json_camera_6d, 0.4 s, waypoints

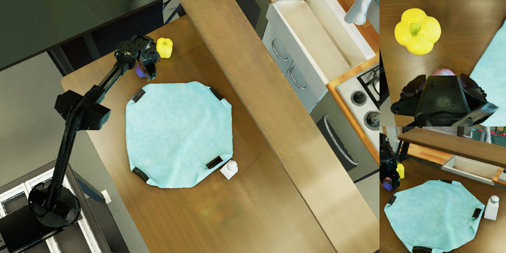R -121 -165 1389, -1 25 97, 47 86 -22, 54. Camera 1322, 0 -27 -96
{"arm": {"position": [-0.121, -0.165, 1.389], "rotation": [0.884, -0.452, 0.122, 0.468, 0.856, -0.218], "gripper": 0.054}}

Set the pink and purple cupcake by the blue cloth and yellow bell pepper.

{"arm": {"position": [-0.121, -0.171, 1.370], "rotation": [0.884, -0.452, 0.117, 0.467, 0.858, -0.215], "gripper": 0.056}}
